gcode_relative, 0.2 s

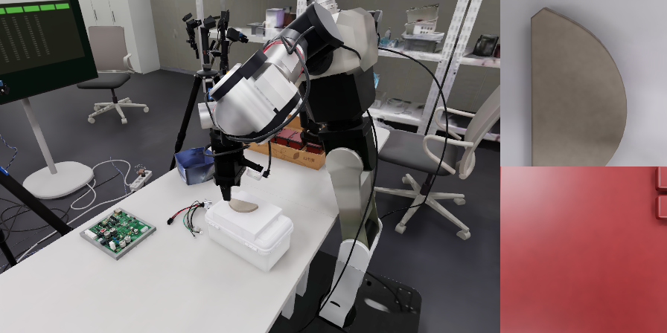R 121 -335 50, 2 -40 -92, -100 -3 -1, 87. L 118 332 202, -7 -2 -100, -24 97 0, 67. Camera -332 924 745, 46 -71 -53, -84 -54 0

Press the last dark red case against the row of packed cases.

T1 G91 G1 X-1.5 Y-10.2 Z4.7 A4.8 B-2.9 C0.3 S87.7
T2 G91 G1 X0.0 Y0.0 Z0.0 A0.0 B0.0 C0.0 S67.1
